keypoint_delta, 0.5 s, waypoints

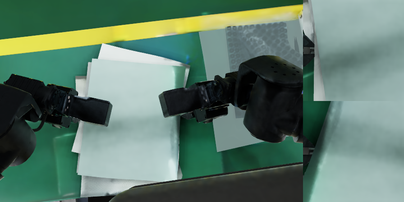R 84 871 125, -35 93 -9, -24 1 97, 0. L -176 862 118, 17 98 -4, -24 0 -97, 0. Camera 896, 0 99 17, 100 0 0

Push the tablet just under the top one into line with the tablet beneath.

R483487492508503500506503499 L506492460507500504503500505
